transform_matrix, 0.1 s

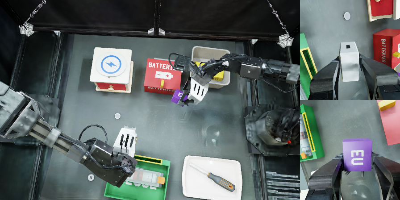R 77 -101 150, -25 48 -84, 85 -30 -43, 42. L -73 85 138, 55 6 -83, 82 -20 53, 27. Camera -182 12 923, 30 0 -95, 4 -100 1
right matrix: 0.456 0.854 -0.249 0.077 0.823 -0.298 0.484 -0.101 0.339 -0.426 -0.839 0.150; gripper: 0.042
left matrix: 0.135 0.821 0.554 -0.073 0.978 -0.199 0.057 0.085 0.157 0.534 -0.830 0.138; gripper: 0.027

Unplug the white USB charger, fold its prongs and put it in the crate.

right matrix: 0.460 0.869 -0.183 0.098 0.808 -0.324 0.493 -0.114 0.369 -0.375 -0.851 0.160; gripper: 0.029
left matrix: 0.132 0.863 0.488 -0.102 0.974 -0.205 0.099 0.087 0.185 0.462 -0.867 0.132; gripper: 0.015
